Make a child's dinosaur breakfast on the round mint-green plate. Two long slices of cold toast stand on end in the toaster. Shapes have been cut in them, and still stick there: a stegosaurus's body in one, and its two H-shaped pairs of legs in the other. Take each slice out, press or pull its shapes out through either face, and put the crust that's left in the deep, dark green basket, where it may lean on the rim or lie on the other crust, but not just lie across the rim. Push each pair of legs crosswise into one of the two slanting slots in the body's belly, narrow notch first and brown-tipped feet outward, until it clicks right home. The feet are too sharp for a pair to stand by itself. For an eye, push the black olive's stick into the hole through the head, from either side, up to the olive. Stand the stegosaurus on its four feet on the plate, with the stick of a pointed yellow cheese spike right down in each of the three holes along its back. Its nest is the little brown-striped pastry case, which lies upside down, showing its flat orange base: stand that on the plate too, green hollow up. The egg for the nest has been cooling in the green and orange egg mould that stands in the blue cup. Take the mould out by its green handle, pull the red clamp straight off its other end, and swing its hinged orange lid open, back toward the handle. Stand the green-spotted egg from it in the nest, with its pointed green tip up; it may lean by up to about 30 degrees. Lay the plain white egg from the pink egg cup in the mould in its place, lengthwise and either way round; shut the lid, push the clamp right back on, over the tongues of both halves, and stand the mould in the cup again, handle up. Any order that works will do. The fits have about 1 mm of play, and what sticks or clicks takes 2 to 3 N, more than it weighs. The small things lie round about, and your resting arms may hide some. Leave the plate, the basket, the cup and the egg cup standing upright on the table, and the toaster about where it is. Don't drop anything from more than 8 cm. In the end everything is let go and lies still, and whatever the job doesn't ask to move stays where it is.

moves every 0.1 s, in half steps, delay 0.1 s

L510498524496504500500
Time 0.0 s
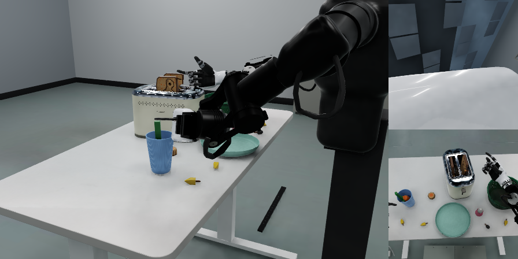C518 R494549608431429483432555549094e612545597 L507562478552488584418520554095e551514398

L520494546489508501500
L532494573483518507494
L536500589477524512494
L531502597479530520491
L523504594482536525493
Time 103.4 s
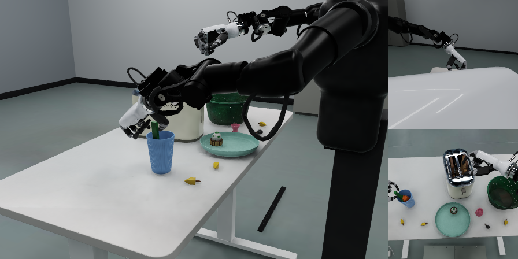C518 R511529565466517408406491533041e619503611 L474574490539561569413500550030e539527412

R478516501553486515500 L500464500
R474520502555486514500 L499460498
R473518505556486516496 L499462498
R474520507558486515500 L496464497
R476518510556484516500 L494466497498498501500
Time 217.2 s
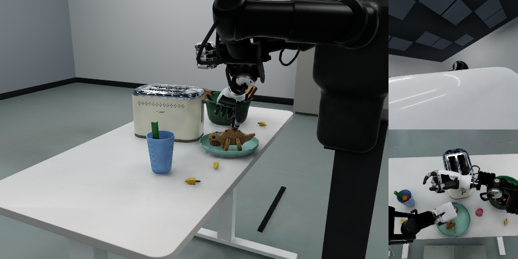C518 R516521525506442419406525475033e598524598 L536589535519598500494501600034e521502454

R496478527447522490500 L500480500
R499484532446522488500 L500490500
R502488538449518489500 L500496500
R503490539449518489500
R504492541448518487500
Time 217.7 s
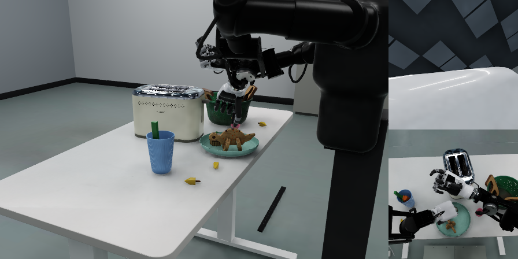C518 R515515535486410459405524482033e606539597 L535586535519598500494501600034e521500453

R508498545449516484500
R510502553449516484500
R515510558449514484500
R518516559450512483500e548552479
R521520561453510480500e555550480
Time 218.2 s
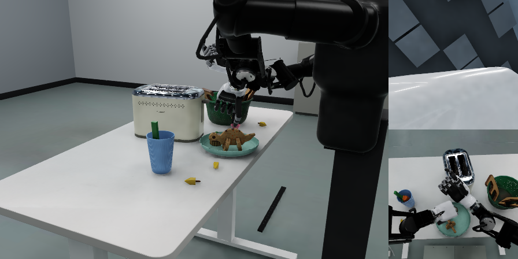C518 R517515549470405506406529484033e615550594 L536586535519598500494501600034e521500453

R525524564452510478500
R532532569451508476500
R538540575450508474500
R546548578453506471500e585522493
R552554577454504468500e594514493
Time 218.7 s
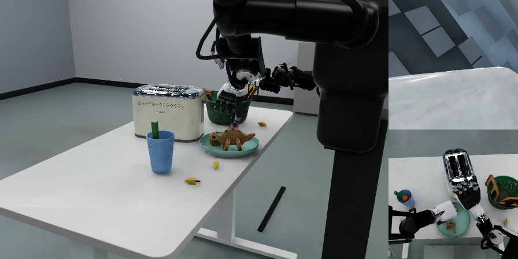C518 R524522565455423545411538477033e628558591 L536586535519598500494501600034e521500453

R559564577454504465500
R563566575458504463500
R567572575460504462500
R571576573460504462500
R572582568462504462500e594448511
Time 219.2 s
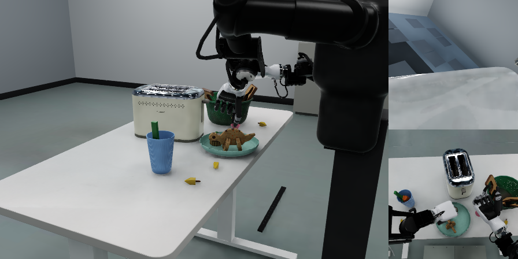C518 R538539585439465571424551460033e652556593 L536586535519598500494501600034e521500453

R573584565463504461500e586440509
R573588561462508462500
R572590559462510463500
R565590549463512468500
R558588546464514471500
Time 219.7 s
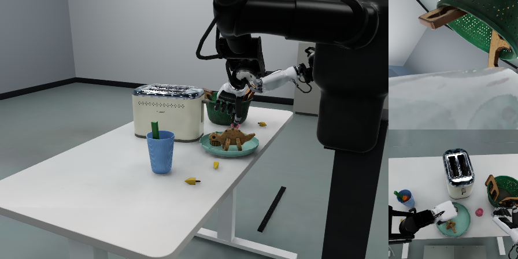C518 R558564602441520578441555441033e673540596 L536586535519598500494501600035e521500453

R548580536463516477500
R541572530463518481500
R529564521465520489500
R520560517464522492500
R512556510459524499500
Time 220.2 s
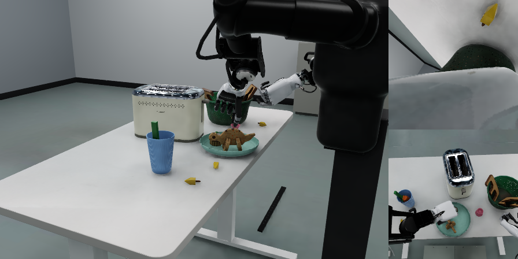C518 R568582608457552574441546433033e677536595 L536586535519598500494501600035e521500453

R506550506459526504500
R501542497462526509500
R497536495464526513500
R501536488468524517500
R506534486472526519500
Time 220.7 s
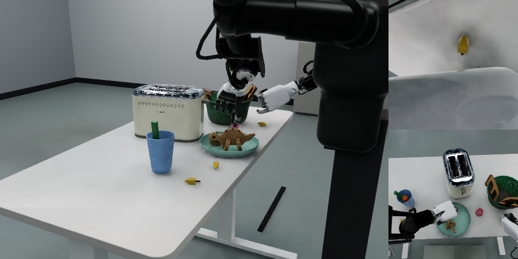C518 R570596608469576558424516437033e677545588 L536586535519598500494501600035e521500453

R508530485479520516500e508538443
R505524488485514510500e506532452
R503510496492508506500
hold
hold
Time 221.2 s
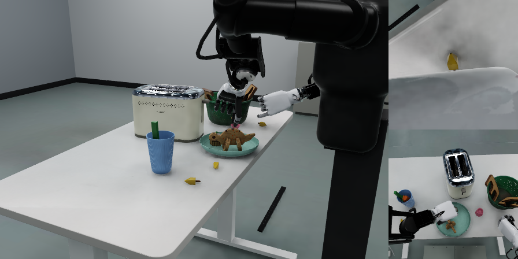C518 R571601605468580551416501446033e678552579 L536586535519598500494501600035e521500453

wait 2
R500516500
R500530500
R499530498
R497522499
R497518499
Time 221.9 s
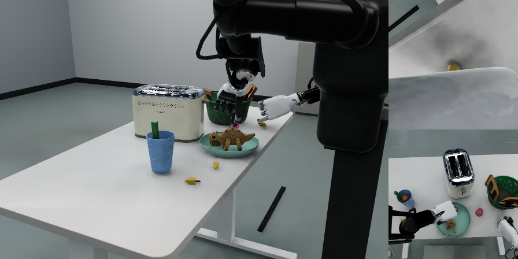C518 R571606606468580551415500447033e677553577 L536586535519598500494501600035e521500453

R499516498e495512487
R499514498e494512485
R500508500
R498508501498502501482
R498512501498502501482
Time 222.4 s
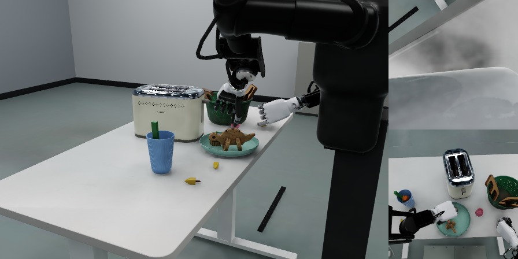C518 R571609605468580551415500447031e676555575 L536586535519598500494501600035e521500453

R497512499500500500491
R499506498500500500482
R497500499500500500482
R499500498500500500490
R499500498500500500490
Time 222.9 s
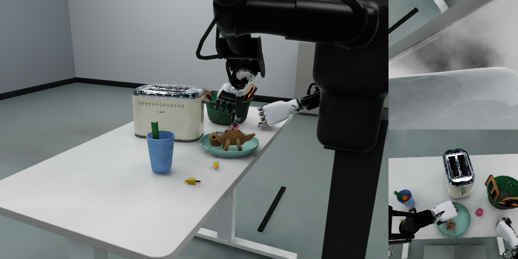C518 R571611605468580551415500447014e676556575 L536586535519598500494501600035e521500453

R499500498500500500490
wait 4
R500476500 L498492496501498497500
R500452500 L496484493500496496500
R497446499504496500490 L490472490501494493500
R494454497509494500490 L487466489500494491500
R482466487518486500490 L478460489500492491500
R472474477530478500490 L474458489500490491500
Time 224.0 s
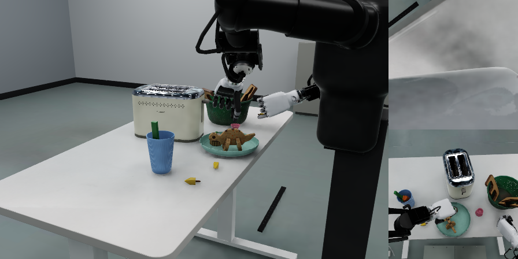C518 R570602604467579552416501445014e677554577 L535581533525597501491502600035e522497449

R461472464538470500490 L470462491500490491500
R453468459542466503490 L465466494501492493500
R452464456544464506490 L461474496502492492500
R452462453545464508490 L461480496502490492500
R452456448546464510490 L461488496500490491500
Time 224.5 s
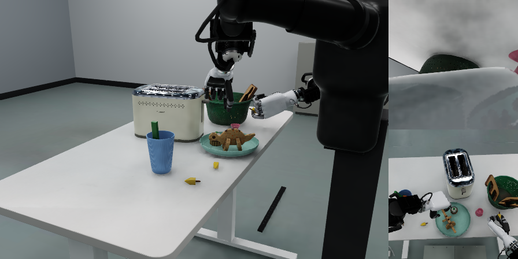C518 R560594596451557566433523430014e674554581 L529572531534594503484503599035e523492443

R452452444547462511490 L460492496500492491500
R455450440543462513490 L458500497502492492500
R459448440541464514490 L460506496502492492500
R461446439542464516490 L465514494500492491500
R462446436543464518490 L467518493500494491500
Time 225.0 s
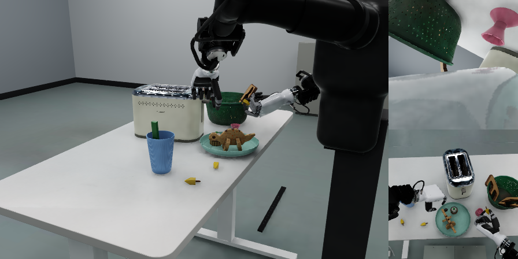C518 R547580580422519560455550426014e666554588 L519571530542591507478503597035e523493441

R464444433543464520490 L475524491499496494500
R468442427542462523490 L478526489499494494500
R471442425540462524490 L486528487498496496500
R474444425541464526490 L487528484496496497500
R479446425540466529490 L492526484
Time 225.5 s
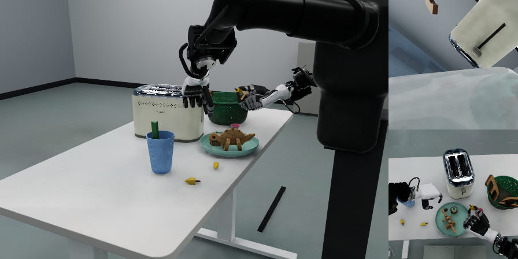C518 R539565561407483531466569436014e656553595 L513576527546588508474506596035e522496441

R480446424537468528490 L493524483
R482446419538468530490 L497520486498498501500
R485448417540466533490 L495516487
R489454420538468534490 L499508494
R493458422537470532490 L498504496
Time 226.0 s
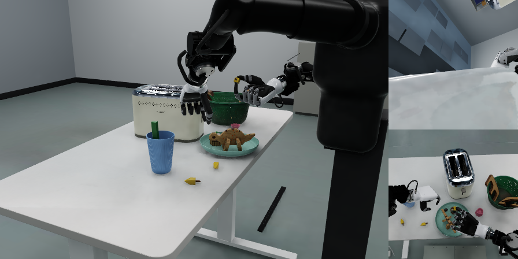C518 R534552540412453491462580453014e642551599 L512580524546588507473507596035e522498441

R497462422536470533490
R498464424536472533490
R500474428537472535490
R505476427538472537490
R506486434537476535490
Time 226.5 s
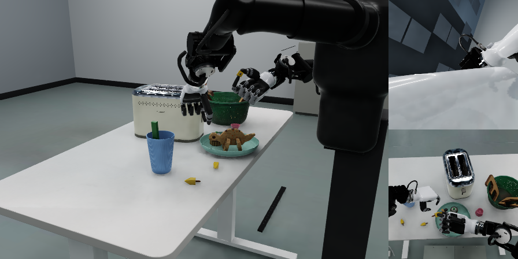C518 R535543520438439452447579469014e627548601 L512581524547588507473507596035e522498441

R509490436537476535490
R509500445537478532490
R510502451536480533490
R512512455537480532490
R512518459540482533490
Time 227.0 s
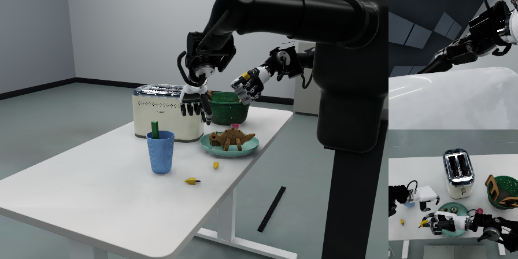C518 R537542506466444424430569481014e615543600 L512581524546588507473507596035e522498441

R512526471540484533490
R510532481538484530490
R509538491539486527490
R507540496538488525490
R506546506540488524490
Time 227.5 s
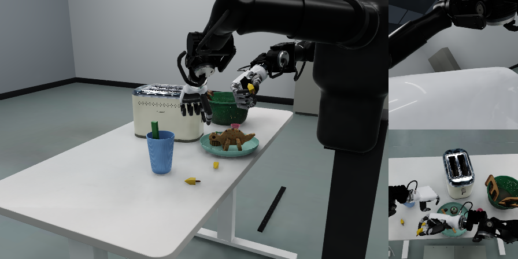C518 R541551499493473404414550492014e607535600 L512581524546588507473507596035e522498441

R504552516543486525490
R496556531544488524490
R491558543545490521490
R488558554544490520490
R485556562543490518490
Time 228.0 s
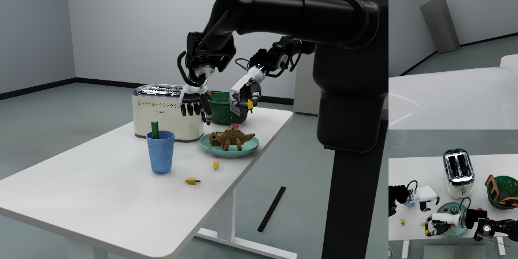C518 R542566505507512401405532497013e604527601 L512581524546588507473507596035e522498441

R478554573545492517490
R473552582548492518490
R468544585544492515490
R468536585541492512490
R473524564530496509490
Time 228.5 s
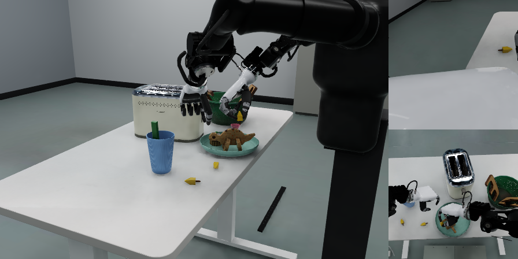C518 R537580523512552415402518498013e603519602 L512581524546588507473507596035e522498441

R481516546520498508490
R490508524511498503490
R496502509
hold
hold
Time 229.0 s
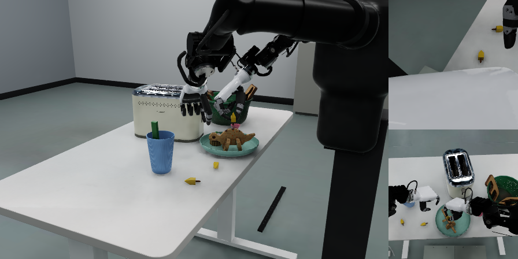C518 R533583531511563423401515498013e602517602 L512581524546588507473507596035e522498441

hold
R500504500
R498510501
R500514500
R500514500499500498490
R500514500
R500516500
R500512500
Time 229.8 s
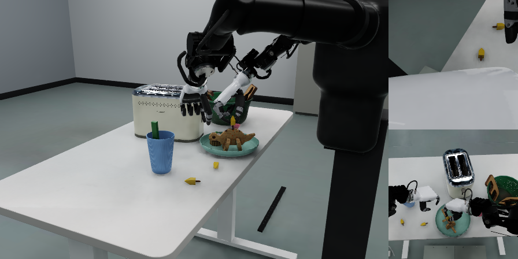C518 R533586531512562423401515497013e602518602 L512581524546588507473507596035e522498441

R500510500
R500512500
R500510500
R500512500
R500514500
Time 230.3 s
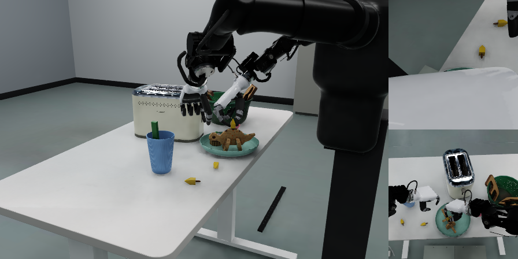C518 R533589531512562423401515497013e602519601 L512581524546588507473507596035e522498441

R501512502
R501506502
R504506503
R504506503
R504506503
R504506503
R500500500
hold
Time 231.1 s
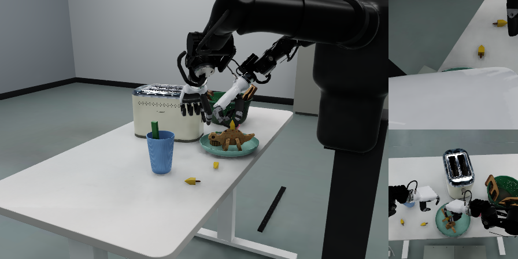C518 R533589531511562422401515497013e602520601 L512581524546588507473507596035e522498441

hold
hold
hold
R500500500498500501526
R500500500498500501526
R500500500500500500516
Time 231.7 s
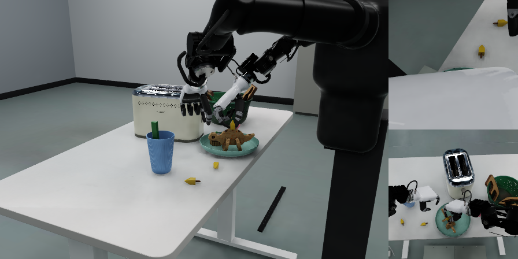C518 R533589531512562422401515497021e601520601 L512581524546588507473507596035e522498441

hold
hold
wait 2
R498492501 L507514501504490498500
R499486503 L514528501510480497500
R499478503 L521540493516468492500
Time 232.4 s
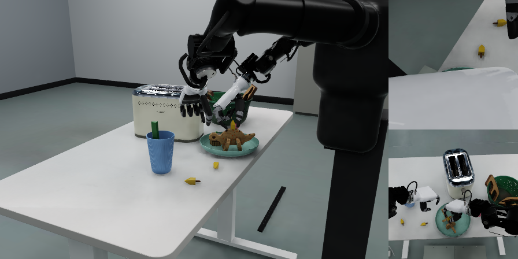C518 R533589531512562422401515497029e602520601 L512582524546588511468505595035e522500439

R497474504 L522544486518456486500
R497474504 L521540466513448482500
R498478505 L520532456512446480500
R499484503 L516530441511446478500
R499488503 L518532432508448477500
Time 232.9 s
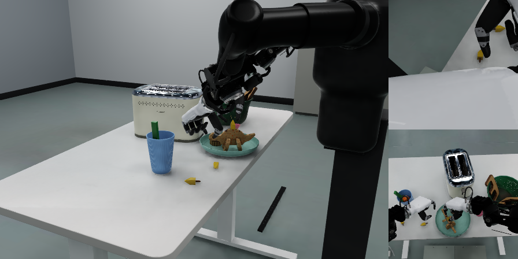C518 R533584532512562422401515497029e602517602 L515590520544580540435498576035e524508432

R500494500 L516534428504452478500
L516534433502460478500
L511526449501472484500e522520461
L509518461499480489500e520516469
L509514475498490492500
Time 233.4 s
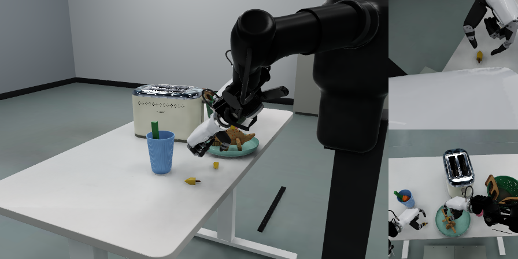C518 R532582532512562422401515497029e602516602 L517597505538570560411508546035e529513421

L506506490
hold
hold
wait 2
L500514500
L500528500
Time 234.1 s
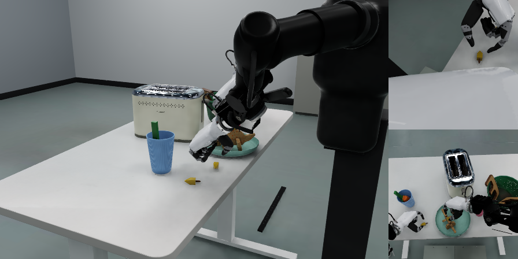C518 R532582532512562422401515497029e602516602 L518598502538570561410510543035e530514419

L501530502
L503524501
L503520501e507526496
L502518499e510526493
L507524492
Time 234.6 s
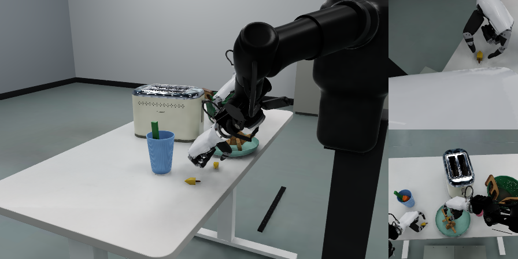C518 R532582532512562422401515497029e602516602 L517603503537569562410510544035e531519420

L503516496
L501510502501500502480
L499510503501498502480
L503512501500500500490
L502512499e508516494
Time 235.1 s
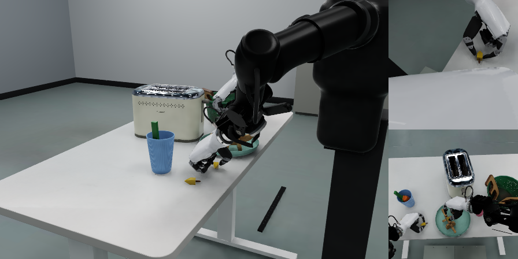C518 R532582532512562422401515497029e602516602 L518607503537570562410510543019e531521420

L500506500500500500482e510514493
L506508494496498497482
L506508494496500497488
L504508495497500499488
L504508495497500499488
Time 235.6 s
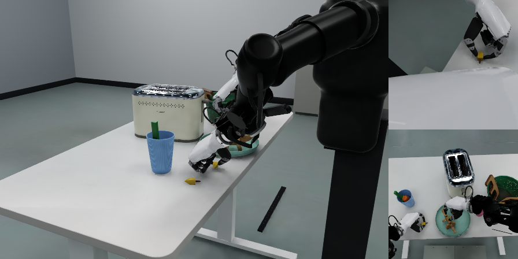C518 R532582532512562422401515497029e602516603 L517607503536569562410509543015e533523419

L504508495
L503508494
L505508493
L506508494
L504508495
L503508494
L505508493
L504508495
R501498511499502498500 L504484495
R504496520500506496500 L504460495
R504494534501510493500 L499444503499504503490
R506492542502510492500 L497446506498508505490
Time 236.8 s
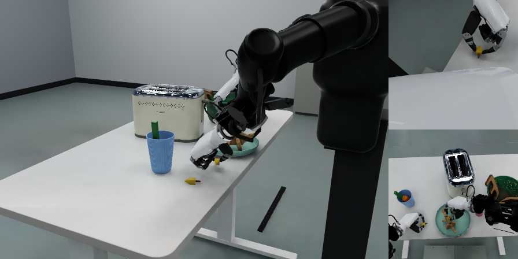C518 R533582534511561422401517499029e603516603 L518604503537570561410511543015e532521418

R507490551503512489500 L494456519492518515490
R509490556502514487500 L492462532488526524490
R507490555502514490500 L496462548484538529490
R505490552502514490500 L500460556481546533490
R505492543502512492500 L502460560482548534490
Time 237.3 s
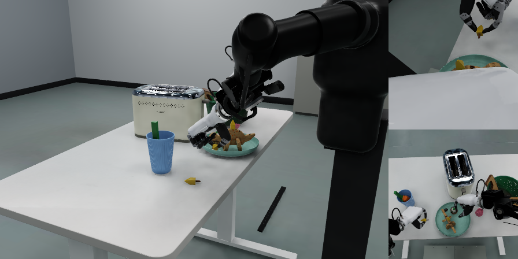C518 R536580546510561422404528510030e608511607 L518593509536583543422501562015e529514422

R504494537502510495500 L506462558482548534490
R502496526500508496500 L511464555485548535490
R501496520500506496500 L515466553485550535490
R499498512 L518472547484550533490
R499498507 L517476545487552534490
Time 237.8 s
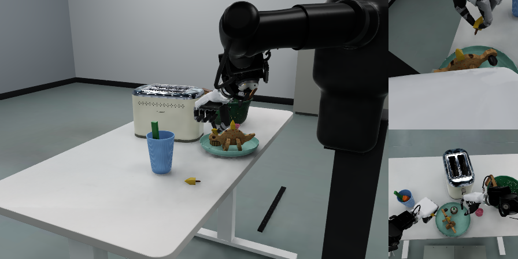C518 R537579552508561421407533516030e611509608 L521586521520597515456495590015e524509434

R500500504 L517482541487550534490e491492539
L516488535485548535490e493494538
L518498529485548535490
Re497488499 L514498531487548534490
Re496488497 L509500529487542532490
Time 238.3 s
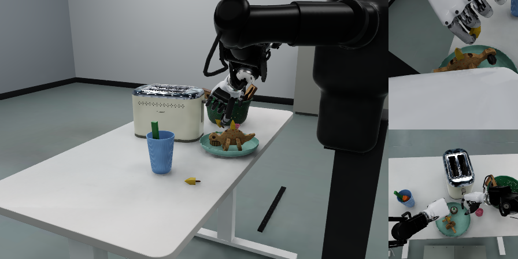C518 R537578553507561421407533517030e611509608 L525584528494600499496501600015e521506443

L507502526488536529490
L506502520492526520490
L504502516494518514490
L500500509498510508490
L500498504
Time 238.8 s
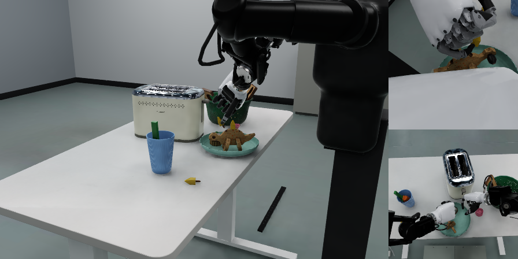C518 R537579553507561421407533517030e611508608 L527585533472596495523512596015e521502452

hold
hold
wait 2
L501504502504498500490
L504508503508496498490
L506510499507496496490
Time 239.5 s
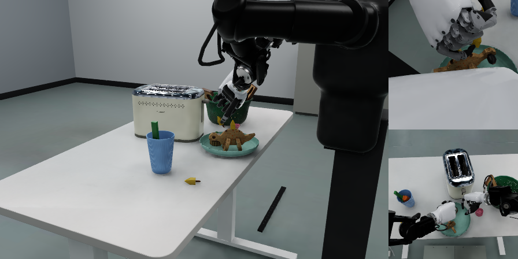C518 R537579553507561421407533517030e611508608 L527585533471596497524510597015e521503452

L507510496
L508510498
L509508500
L509508500
L506508499
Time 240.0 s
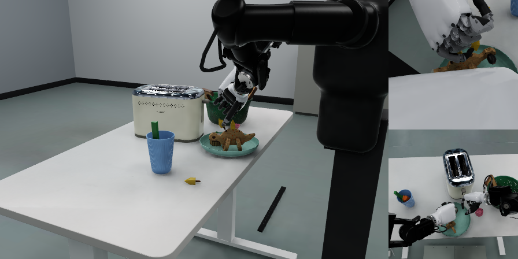C518 R537579553507561421407533517030e611508608 L528587533472596499522507597014e521505452

L507508501
L507508501e499498512
L504508500e499498512
L505500504
L502500504
